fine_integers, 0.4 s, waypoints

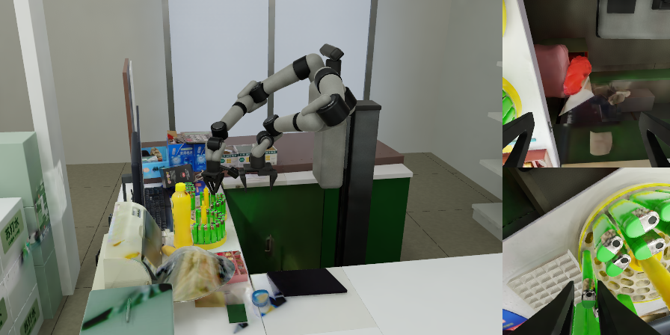R 456 31 87, 0 0 -100, 42 91 0, 19. L 296 185 154, -3 1 -100, -100 -1 3, 89. Camera 501 1795 830, -10 -93 -34, -99 11 0
45590,3148,8694,-6829,-30653,-56,1906,29573,18481,15357,22208,-22004,-450,8938

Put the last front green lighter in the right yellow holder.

45646,3069,9752,-6863,-30651,-36,2108,29573,18479,15357,22208,-22004,-450,8938
